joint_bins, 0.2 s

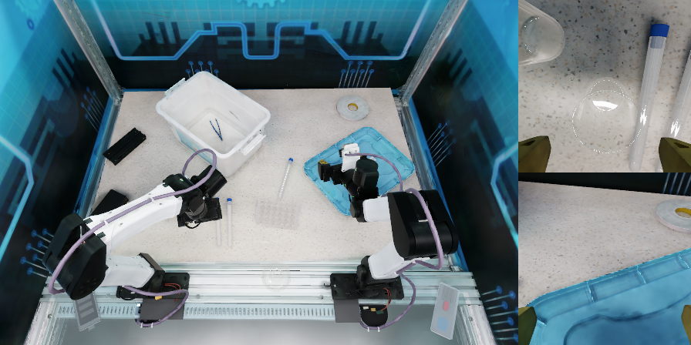R joints 4 90 21 46 -7 -5, 382 -253 86, 90 20 -38, 23 -97 3, 93. L joints -41 76 47 -55 -8 -53, 186 175 78, 19 4 -98, 22 -98 1, 68. Camera -169 0 953, 50 0 -87, 0 -100 0

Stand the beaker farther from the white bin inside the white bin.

128 128 128 128 128 128 255 130 129 121 139 129 144 191
